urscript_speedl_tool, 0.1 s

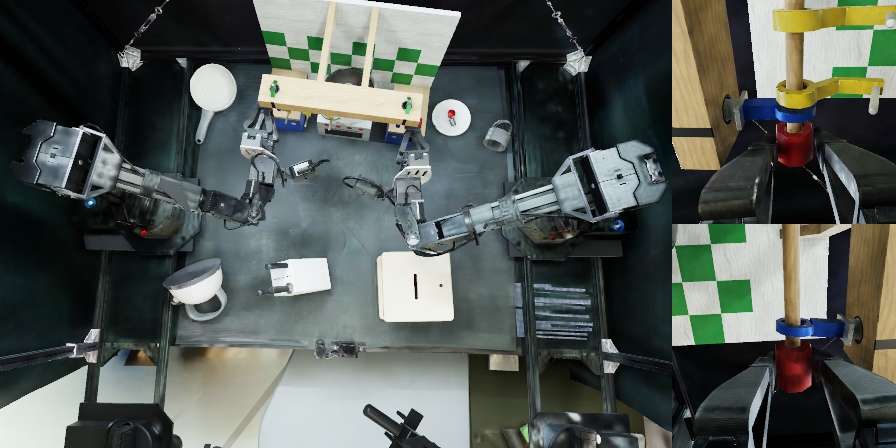R 137 754 325, -5 -2 100, 0 -100 -2, 23. L -144 752 371, 17 -11 98, 3 99 10, 23. Camera 1029, -1 98 18, 100 1 0

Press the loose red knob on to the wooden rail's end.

speedl(in_tool([-0.023, -0.002, 0.001, -0.03, -0.04, -0.06]), a=5) # right
rq_move(255) # right
speedl(in_tool([0.023, 0.001, -0.001, -0.01, -0.09, 0.05]), a=5) # left
rq_move(255) # left
